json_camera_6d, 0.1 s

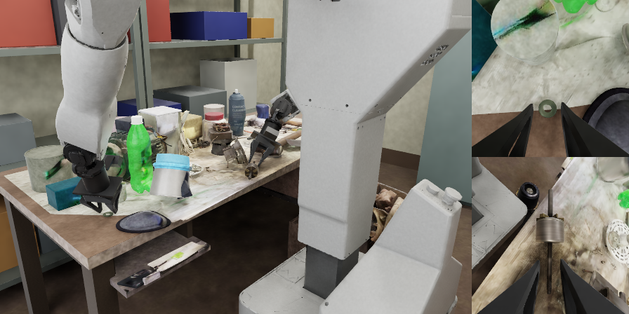R 62 18 1284, -44 87 -23, -89 -45 -3, 29. L -332 134 994, 3 74 67, 99 7 -13, 39. Camera 463, 0 -95 -32
{"right": {"position": [0.062, 0.018, 1.284], "rotation": [0.128, -0.193, -0.973, -0.891, -0.453, -0.028], "gripper": 0.029}, "left": {"position": [-0.332, 0.134, 0.994], "rotation": [0.147, -0.666, 0.732, 0.989, 0.074, -0.132], "gripper": 0.039}}

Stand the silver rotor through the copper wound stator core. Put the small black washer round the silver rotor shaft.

{"right": {"position": [0.061, 0.025, 1.283], "rotation": [0.128, -0.193, -0.973, -0.893, -0.449, -0.028], "gripper": 0.030}, "left": {"position": [-0.332, 0.138, 0.995], "rotation": [0.147, -0.665, 0.732, 0.989, 0.073, -0.132], "gripper": 0.038}}
